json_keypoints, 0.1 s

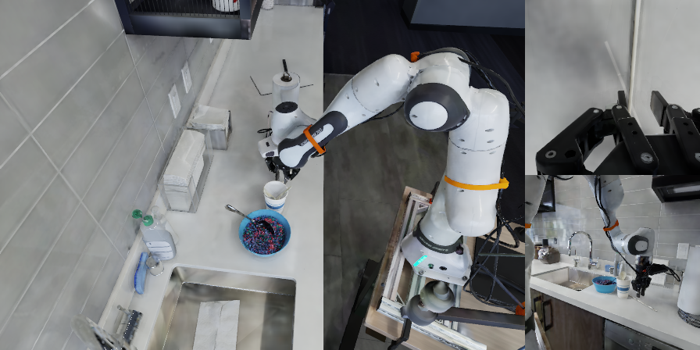R 548 -22 217, 0 0 -100, -100 4 0, 33. Camera 245 708 1157, 31 -58 -76, -88 -47 0
{"arm": {"points": [547.5, -22.0, 337.5, 574.2, -22.8, 217.5, 521.2, -20.4, 217.4]}}

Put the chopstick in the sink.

{"arm": {"points": [552.4, -22.0, 327.2, 578.7, -22.8, 207.2, 526.1, -20.5, 207.2]}}
